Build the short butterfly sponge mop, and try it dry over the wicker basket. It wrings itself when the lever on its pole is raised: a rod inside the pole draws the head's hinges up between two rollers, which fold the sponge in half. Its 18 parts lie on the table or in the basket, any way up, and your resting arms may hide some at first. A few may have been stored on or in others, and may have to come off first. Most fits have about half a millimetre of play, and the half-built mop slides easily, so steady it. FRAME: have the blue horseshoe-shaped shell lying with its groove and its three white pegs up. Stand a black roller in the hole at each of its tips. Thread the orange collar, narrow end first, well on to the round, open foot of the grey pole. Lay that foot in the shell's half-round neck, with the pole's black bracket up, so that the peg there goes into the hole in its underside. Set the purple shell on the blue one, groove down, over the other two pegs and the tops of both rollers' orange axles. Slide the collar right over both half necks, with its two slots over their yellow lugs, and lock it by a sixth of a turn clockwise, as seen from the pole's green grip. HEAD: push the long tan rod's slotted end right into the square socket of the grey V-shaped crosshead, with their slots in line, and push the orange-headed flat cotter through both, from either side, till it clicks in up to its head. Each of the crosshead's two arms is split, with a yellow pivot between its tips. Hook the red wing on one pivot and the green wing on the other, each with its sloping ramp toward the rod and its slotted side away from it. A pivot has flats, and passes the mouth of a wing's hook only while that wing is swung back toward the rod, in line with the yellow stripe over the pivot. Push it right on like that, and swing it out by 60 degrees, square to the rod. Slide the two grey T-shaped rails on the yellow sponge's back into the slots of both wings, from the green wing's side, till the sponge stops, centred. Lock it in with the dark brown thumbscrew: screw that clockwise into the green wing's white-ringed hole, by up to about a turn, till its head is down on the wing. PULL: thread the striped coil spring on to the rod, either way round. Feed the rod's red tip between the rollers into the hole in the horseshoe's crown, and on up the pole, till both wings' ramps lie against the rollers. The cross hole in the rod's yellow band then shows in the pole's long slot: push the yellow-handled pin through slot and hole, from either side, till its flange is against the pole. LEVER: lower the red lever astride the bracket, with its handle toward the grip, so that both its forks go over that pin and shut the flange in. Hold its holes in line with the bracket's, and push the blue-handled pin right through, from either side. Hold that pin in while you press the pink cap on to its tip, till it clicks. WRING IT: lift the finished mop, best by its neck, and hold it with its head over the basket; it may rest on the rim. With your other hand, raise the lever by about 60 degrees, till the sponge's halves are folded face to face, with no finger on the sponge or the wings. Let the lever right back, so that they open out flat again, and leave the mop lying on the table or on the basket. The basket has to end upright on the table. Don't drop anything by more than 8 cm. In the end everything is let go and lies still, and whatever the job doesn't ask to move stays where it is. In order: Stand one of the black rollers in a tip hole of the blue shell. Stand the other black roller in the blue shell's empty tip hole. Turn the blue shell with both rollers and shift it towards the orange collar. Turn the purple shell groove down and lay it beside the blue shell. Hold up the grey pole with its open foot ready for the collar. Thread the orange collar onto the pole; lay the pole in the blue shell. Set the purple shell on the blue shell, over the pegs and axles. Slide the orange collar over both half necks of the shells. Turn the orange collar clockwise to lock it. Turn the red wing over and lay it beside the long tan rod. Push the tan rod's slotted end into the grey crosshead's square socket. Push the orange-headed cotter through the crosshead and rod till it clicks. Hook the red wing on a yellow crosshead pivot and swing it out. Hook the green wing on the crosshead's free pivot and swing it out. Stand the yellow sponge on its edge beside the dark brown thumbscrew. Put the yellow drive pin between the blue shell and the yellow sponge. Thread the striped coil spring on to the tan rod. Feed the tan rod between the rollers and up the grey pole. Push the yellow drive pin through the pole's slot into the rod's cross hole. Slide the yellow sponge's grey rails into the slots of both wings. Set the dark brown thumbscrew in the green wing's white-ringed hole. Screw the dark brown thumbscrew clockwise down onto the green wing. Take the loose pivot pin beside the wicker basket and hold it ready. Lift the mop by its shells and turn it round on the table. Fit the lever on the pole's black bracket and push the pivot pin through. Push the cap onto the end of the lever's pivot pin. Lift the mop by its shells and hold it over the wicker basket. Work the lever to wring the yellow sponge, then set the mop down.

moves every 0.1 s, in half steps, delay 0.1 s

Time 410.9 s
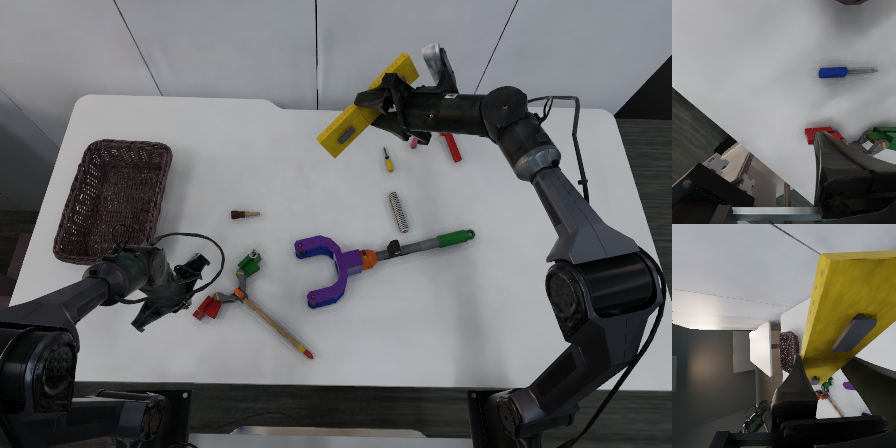C566 R515649366421545541549587499052 L430713301500600501562500579000

L508452506523496492514
L514404515544492487512
L518374514558492483520
L520370507559492481513
